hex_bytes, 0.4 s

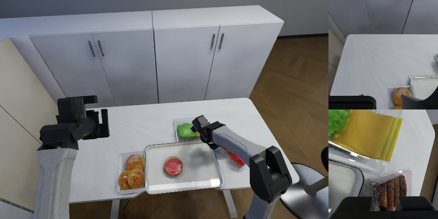R 277 758 453, 45 78 45, 70 -61 37, 8. L -274 529 380, -5 68 73, 100 -1 8, 74. Camera 824, -2 73 69, 100 3 0

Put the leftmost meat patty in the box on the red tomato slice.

8528196D87F3828834FFF800800800800800800000
